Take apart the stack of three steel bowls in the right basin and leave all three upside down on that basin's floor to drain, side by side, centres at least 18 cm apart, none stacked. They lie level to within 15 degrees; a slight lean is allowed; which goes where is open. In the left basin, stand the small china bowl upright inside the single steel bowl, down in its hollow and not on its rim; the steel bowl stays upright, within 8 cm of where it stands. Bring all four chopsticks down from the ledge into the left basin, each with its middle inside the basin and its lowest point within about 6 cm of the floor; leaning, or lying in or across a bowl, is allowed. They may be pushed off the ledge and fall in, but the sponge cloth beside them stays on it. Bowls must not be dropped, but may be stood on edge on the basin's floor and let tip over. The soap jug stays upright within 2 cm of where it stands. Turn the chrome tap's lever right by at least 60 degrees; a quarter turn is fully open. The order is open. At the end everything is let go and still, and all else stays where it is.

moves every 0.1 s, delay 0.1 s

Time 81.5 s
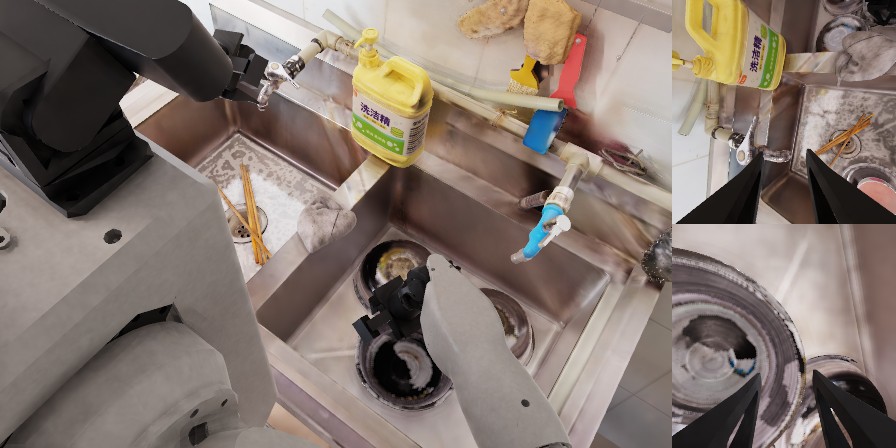C555 R519742360469595507445476580048e558664253 L466649423557578525460553425038e327603401

R498507503
R499508502
R500508501
R499507502
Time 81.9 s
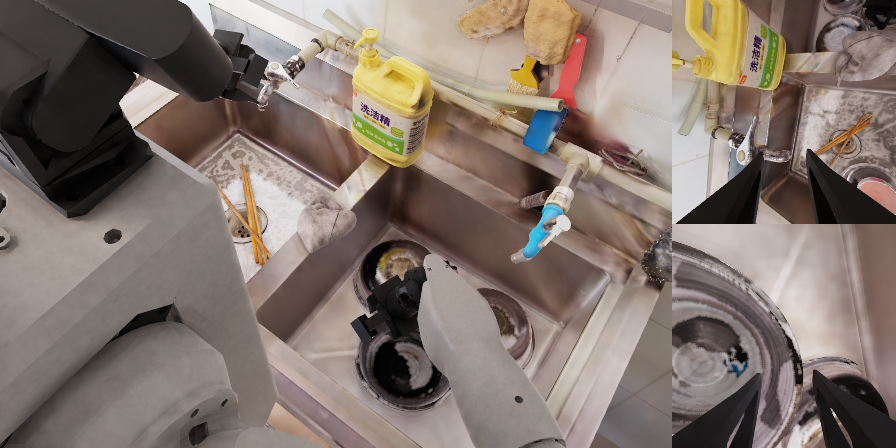C555 R518745362469595508445476580048e557665255 L466649423557578525460553425038e327603401

R499507502
R499506501
R499503500500499500460
R499501500500499500460
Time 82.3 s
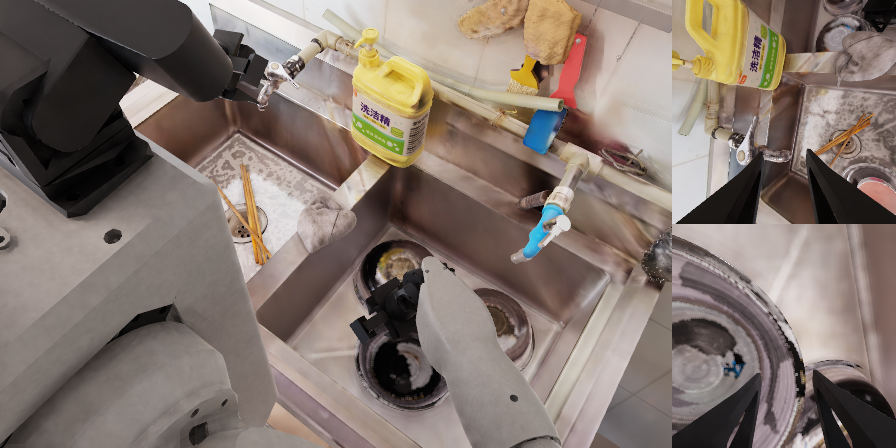C555 R518747362469595508445476580041e556666255 L466649423557578525460553425038e327603401

R500500501500500500467e496503499
R501500501500500500477e497503499
R501501500500500500477
R501501501500500500478
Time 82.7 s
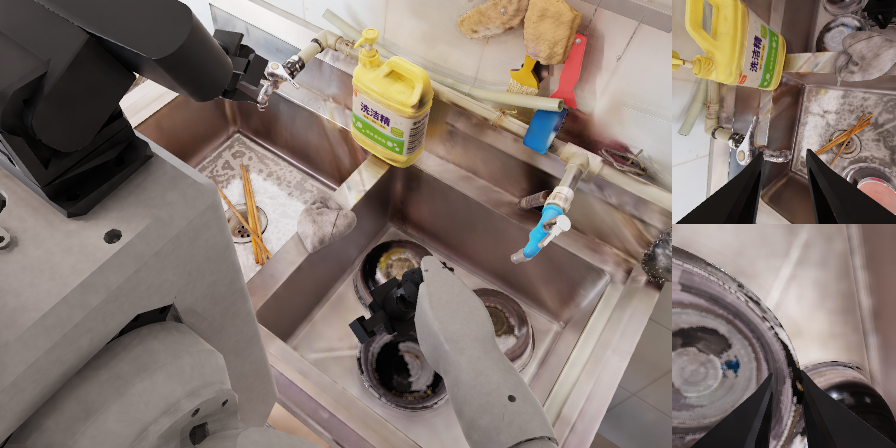C555 R517747362469595507445476580024e555666255 L466649423557578525460553425038e327603401

hold
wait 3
R500481500502500502490
R500461500504500503490
R500448501509500506490
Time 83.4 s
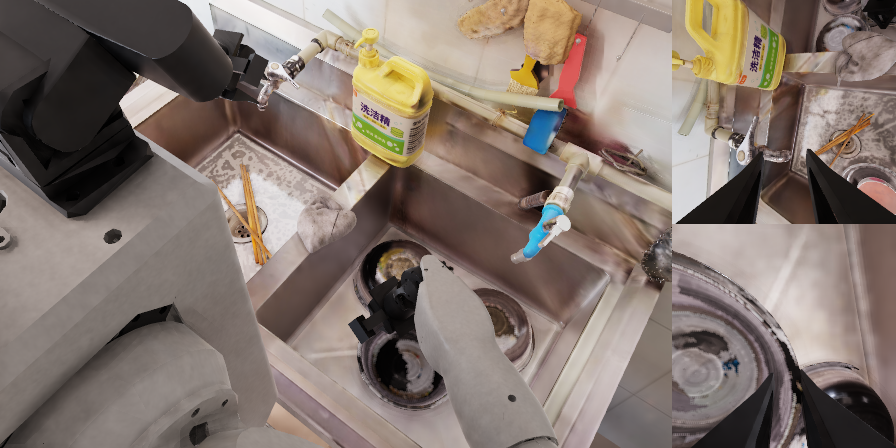C555 R516744362468594508445475579021e556666254 L466649423557578525460553425038e327603401

R505448500512501507482
R506453498513501508484
R504458495512500508487
R501460494512500509489
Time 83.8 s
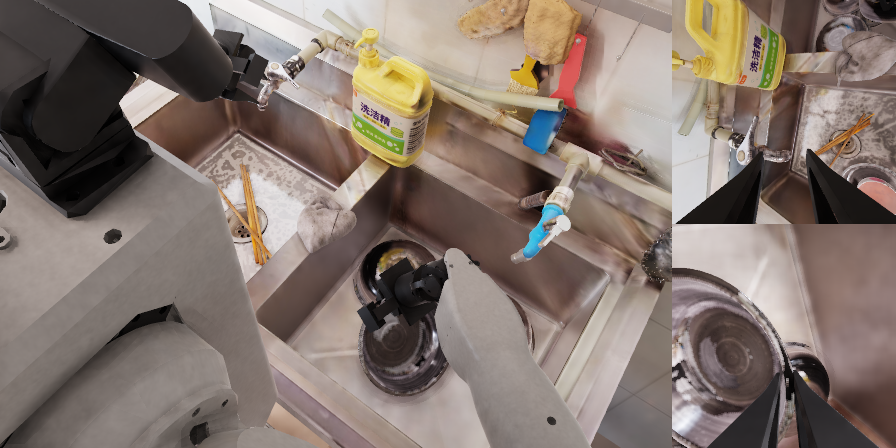C555 R517724364458587525449455573011e562659245 L466649423557578525460553425038e327603401

R501459494512500509491
R502474495507500505492e502494482
R502491496501500501492e499500492
R499499498499500500492
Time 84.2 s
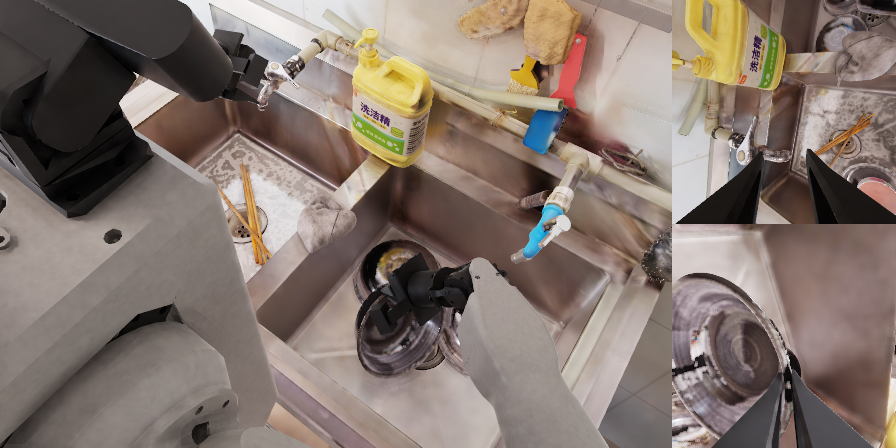C555 R519712362451579536454441567009e564654236 L466649423557578525460553425038e327603401

R495498500
R496495501
R497495501
R499496502
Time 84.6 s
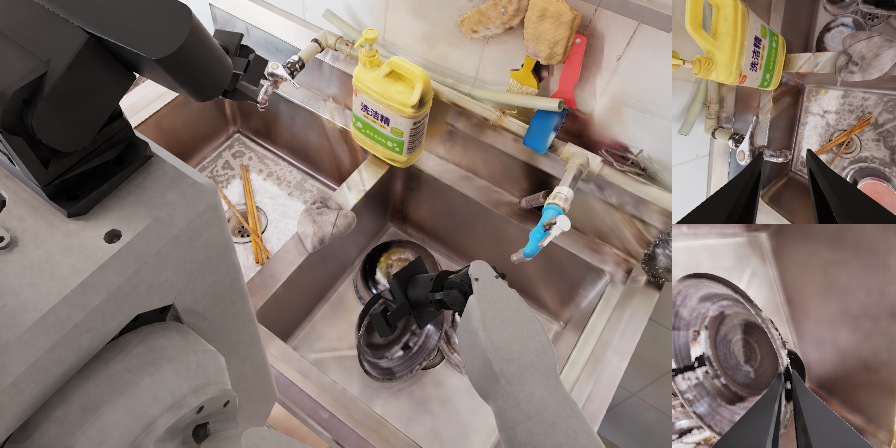C555 R518713361450580534454442567009e564655236 L466649423557578525460553425038e327603401

R500497502
R500498501
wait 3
R495496497506500505492
R490492493512501511492
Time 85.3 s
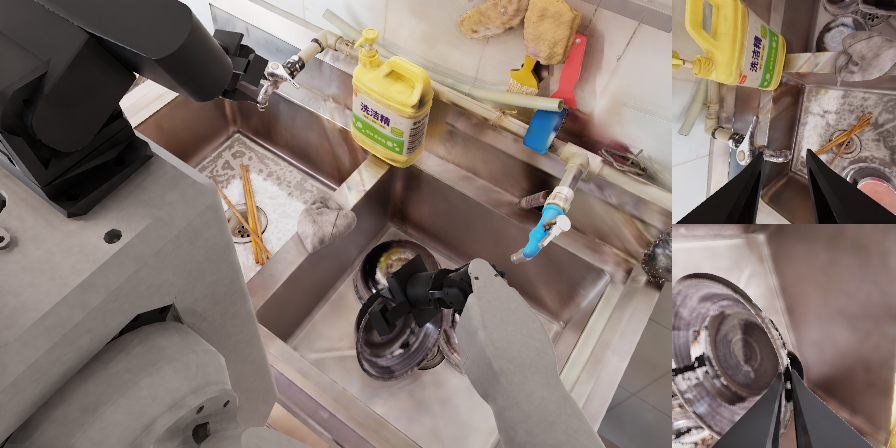C555 R517712362449578536455440566009e563655235 L466649423557578525460553425038e327603401

R487494487513501513492
R490503479509501512492
R489503482510501512492
R488502486511501512492
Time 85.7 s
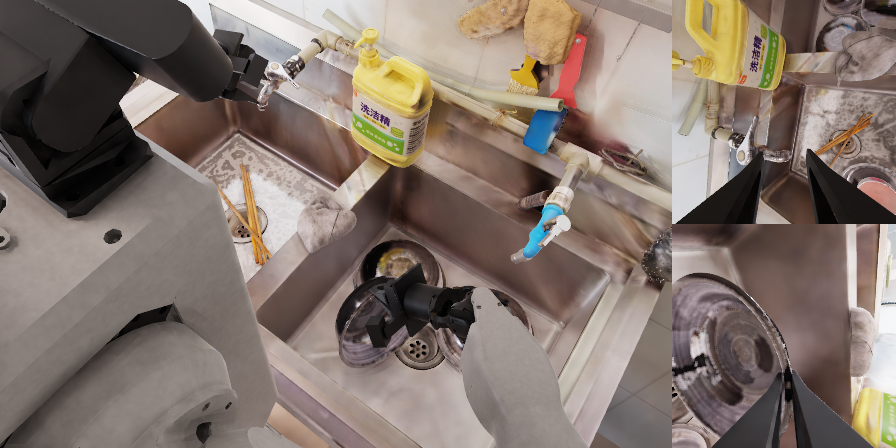C555 R512707360437559551469421553009e561654227 L466649423557578525460553425038e327603401

R494505489506500507492
R497510492501500503505
R501510497
R500509499501500501500
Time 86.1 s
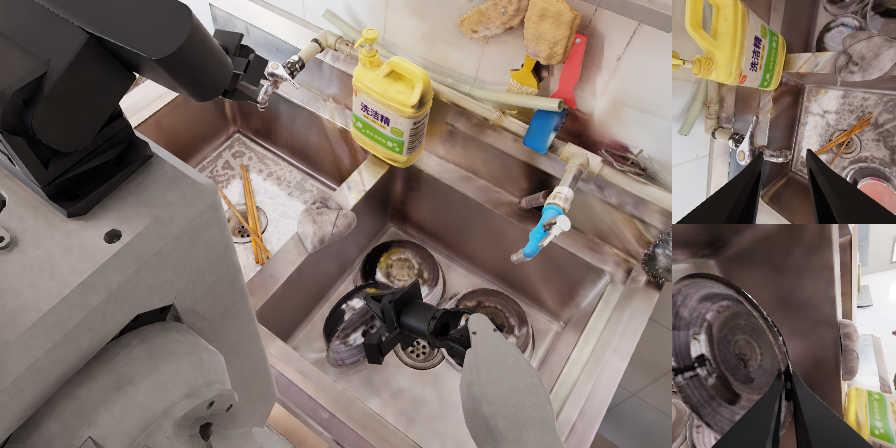C555 R510709357433549556476415546009e559655222 L466649423557578525460553425038e327603401

R499510498
R498510497501500501500
R496510497e502499501
R496510496e503498502
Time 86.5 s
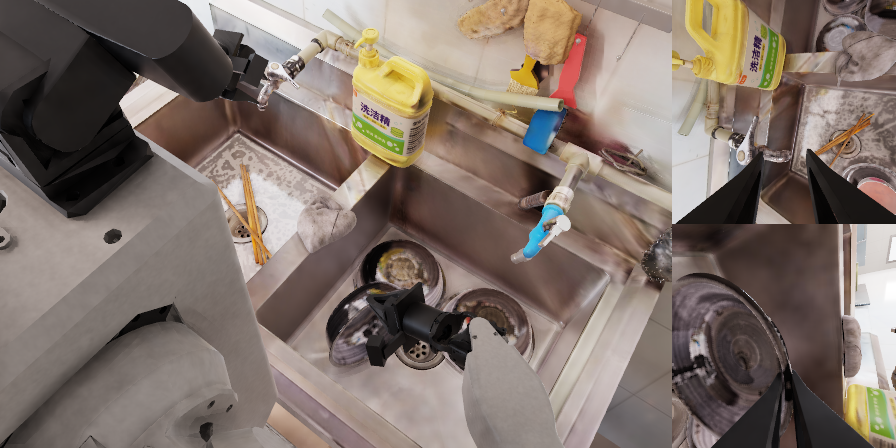C555 R511710357433547557477413544009e559655222 L466649423557578525460553425038e327603401

R500509496
R502507497
R501508496
R501508496
R501508496
R501507497
R501506497
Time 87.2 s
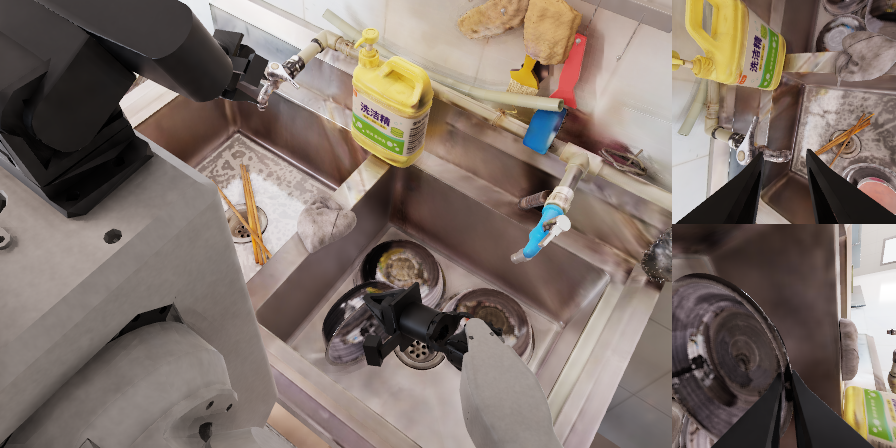C555 R509710358432545558478412543009e559655223 L466649423557578525460553425038e327603401

R501506497
R501506497
R500505497
R500505498
R500505498
R500505498
R501505497
R501505497
R500505497
R500505498
R500505498
R500505497499500500514
R500505497
R500504498499500500496
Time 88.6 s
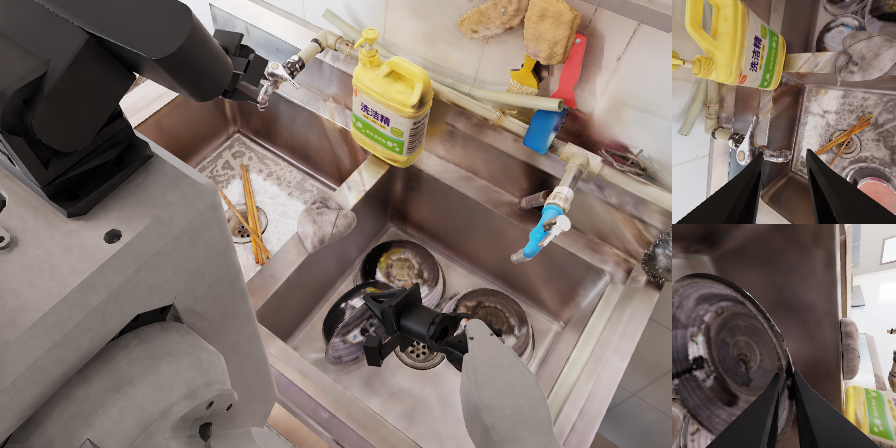C555 R509710358432545558479412543013e559655223 L466649423557578525460553425038e327603401

R500500500500499500489
R501502499499499499494
R502504497
R502504498
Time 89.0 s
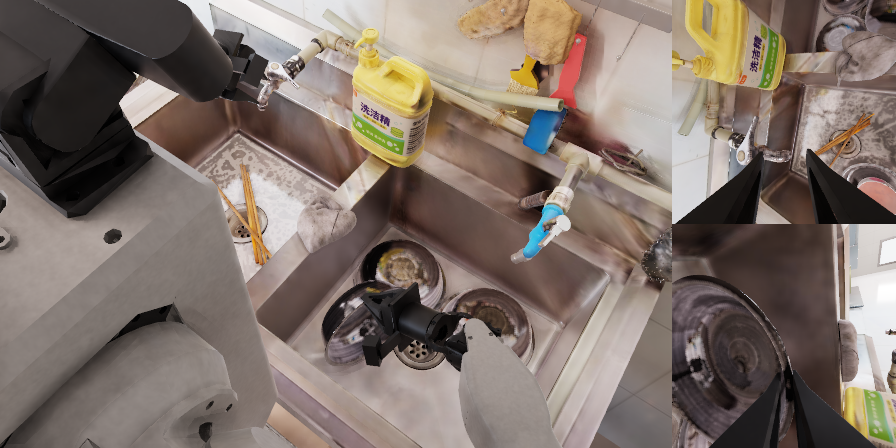C555 R509710358431544558479412542011e559655223 L466649423557578525460553425038e327603401

R502504498
R502504498
R510504485494500496500
R519504472489499493500
R518504477491499494500
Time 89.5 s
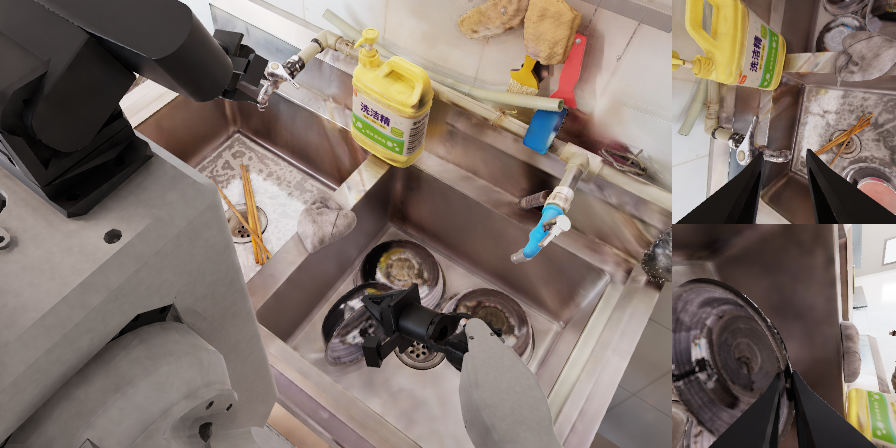C555 R509710355431547555478414546011e560653222 L466649423557578525460553425038e327603401

R521508477491499493510
R520511472489499493510
R513508476492499495505
R517506476492499495506
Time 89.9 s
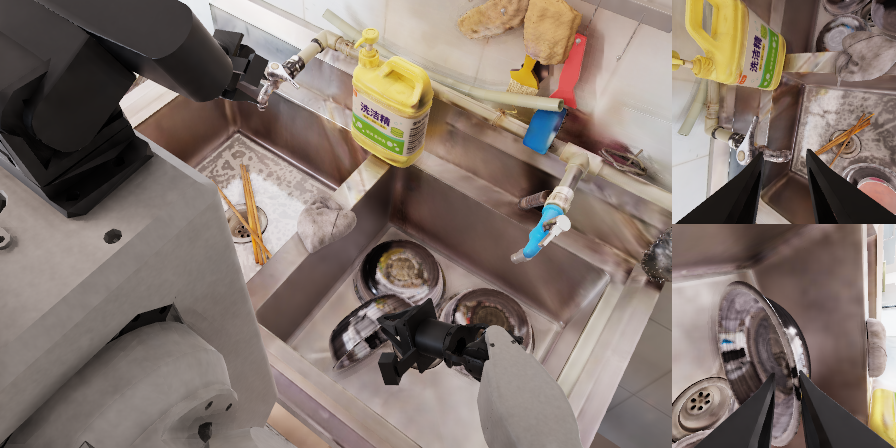C555 R516713346435559547470423556021e564646218 L466649423557578525460553425038e327603401

R521510473489499493506
R517508479492499494500
R518510478491500493507
R518514473488500493507
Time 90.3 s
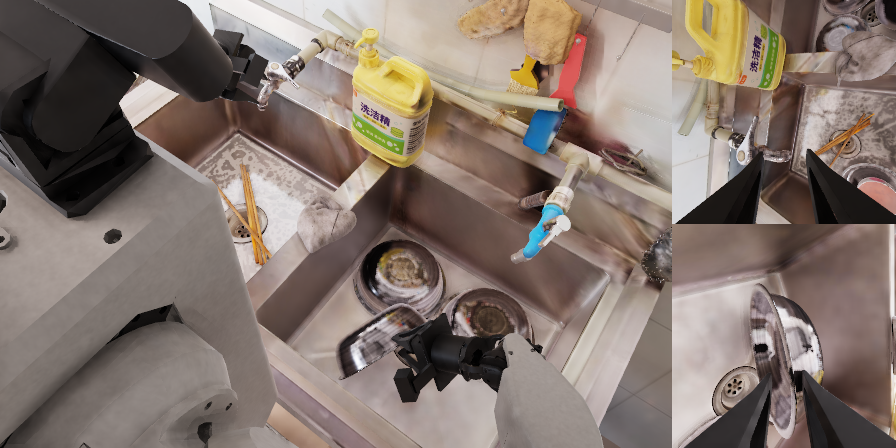C555 R523715337439569539464432564029e566640214 L466649423557578525460553425038e327603401

R513511480492500495500
R510487492
R514465499504500503500
R519449500505502499505
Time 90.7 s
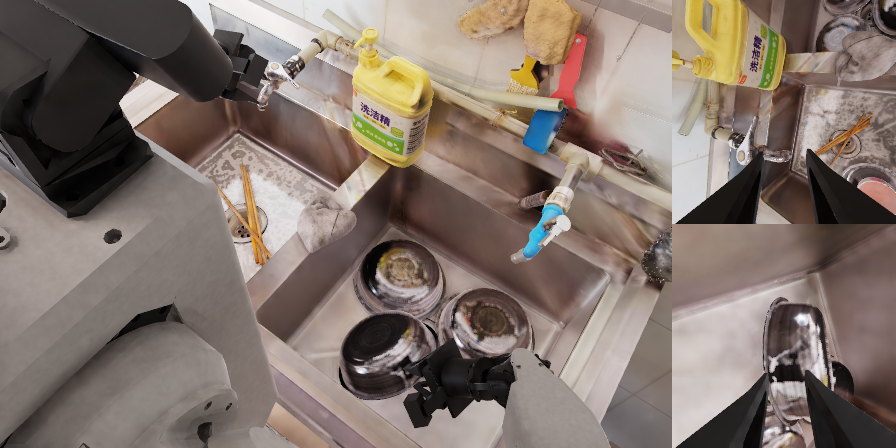C555 R528720326444578528459444572034e567635211 L466649423557578525460553425038e327603401

R522444499505504494505
R517441497505504494505
R516443496505504494500
R509463500504502497500
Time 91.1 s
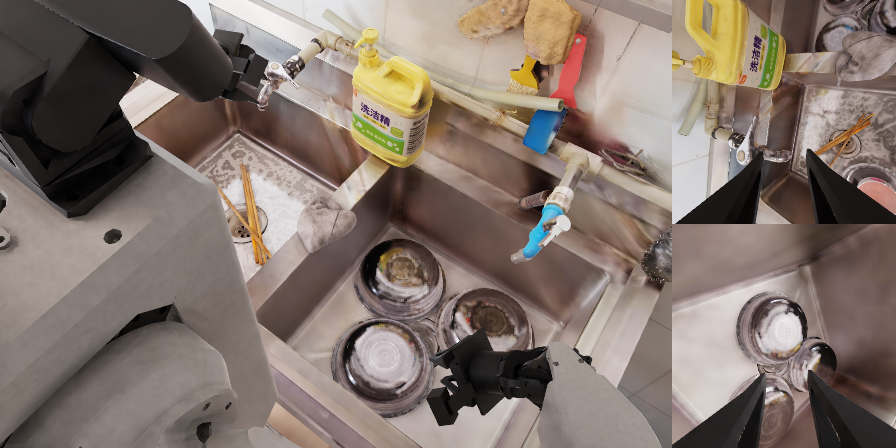C555 R536705324450581532458445572038e570621205 L466649423557578525460553425038e327603401

R501481504503501500500
R495491507503500502500
R491492507503500503500
R492491507503500503500
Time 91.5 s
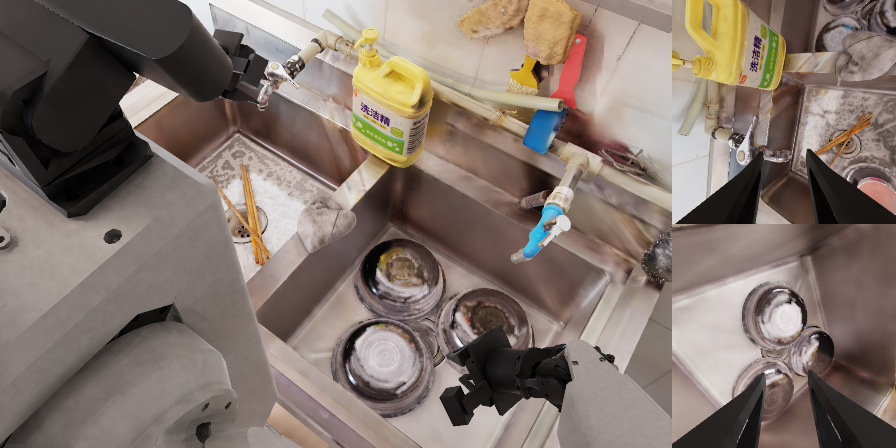C555 R541697322457583534456447573039e571613202 L466649423557578525460553425038e327603401

R493491507503500503500
R495493506503500502500
R497496504
R499498502
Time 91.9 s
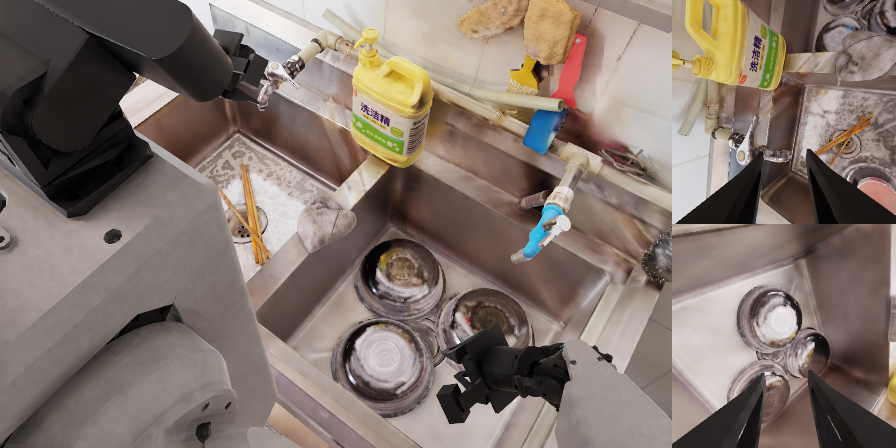C555 R539696323455582536458445572039e571613202 L466649423557578525460553425038e327603401

R500498501
hold
hold
hold
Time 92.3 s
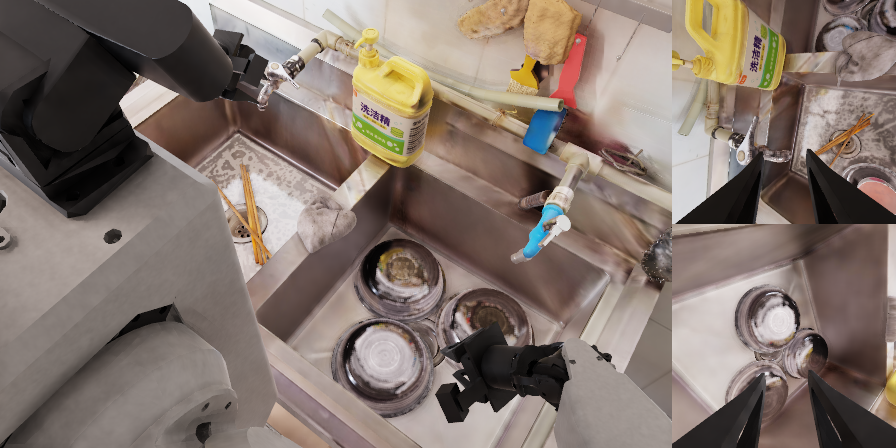C555 R539695323454581536458444572039e571613202 L466649423557578525460553425038e327603401

hold
hold
hold
hold
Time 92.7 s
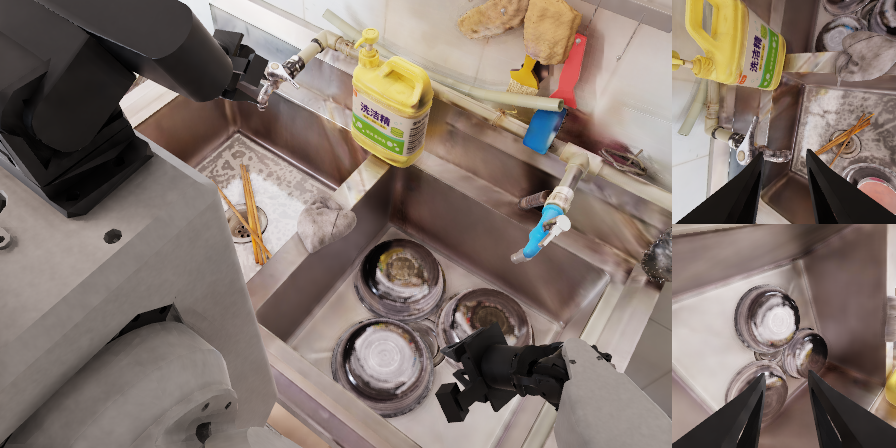C555 R539695324454581536458444571039e571613202 L466649423557578525460553425038e327603401

hold
hold
hold
hold
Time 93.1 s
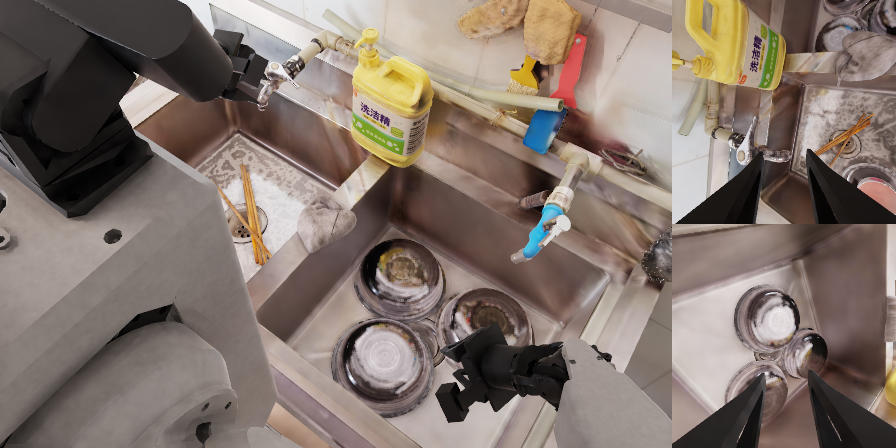C555 R539695324454581536458444571039e571613202 L466649423557578525460553425038e327603401

hold
hold
hold
hold
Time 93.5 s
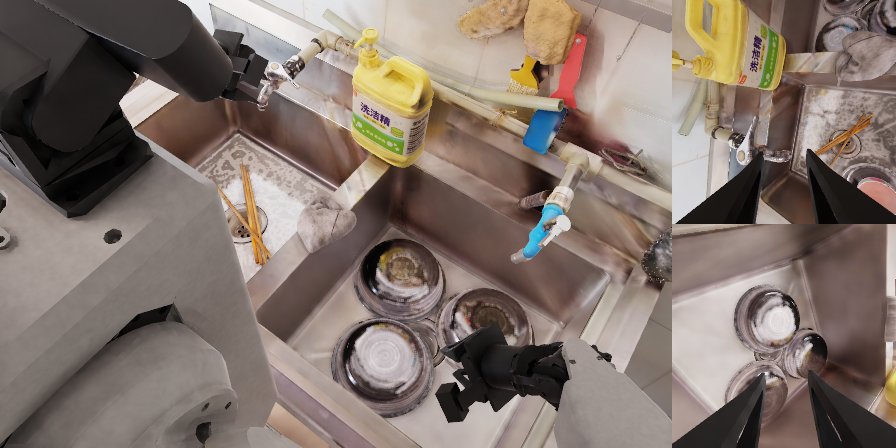C555 R539695324454581536458444571039e571613202 L466649423557578525460553425038e327603401

done
